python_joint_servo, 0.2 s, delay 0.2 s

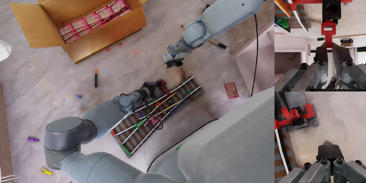R joints 21 57 -114 90 63 -17 -9, 383 -145 104, 4 25 -97, 99 -15 0, 0. L joints 9 -61 95 -72 129 26 -8, 331 -76 97, 5 -87 -49, 100 6 0, 10. Camera 151 199 1089, 21 -14 -97, -55 -84 0
right.servo_j([0.372, 1.003, -1.987, 1.563, 1.106, -0.290, -0.160])
right.gripper.move(0.000)
left.servo_j([0.151, -1.071, 1.666, -1.248, 2.245, 0.461, -0.148])
left.gripper.move(0.010)

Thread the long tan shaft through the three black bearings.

left.servo_j([0.184, -1.078, 1.632, -1.212, 2.259, 0.463, -0.170])
left.gripper.move(0.000)
